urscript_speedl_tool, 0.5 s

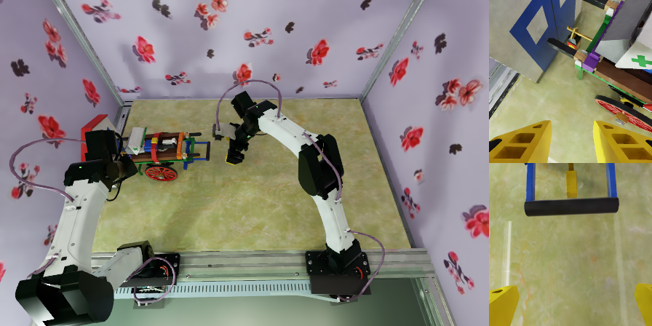R -60 740 494, -55 83 -3, -1 2 100, 93. L -388 659 362, -30 82 49, 85 -1 53, 33. Camera 847, 0 86 50, 100 0 0

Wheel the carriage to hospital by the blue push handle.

speedl(in_tool([-0.002, 0.002, -0.006, -0.01, 0.00, -0.01]), a=5) # right
rq_move(0) # right
speedl(in_tool([0.000, 0.000, 0.000, 0.00, 0.00, 0.00]), a=5) # left
rq_move(165) # left
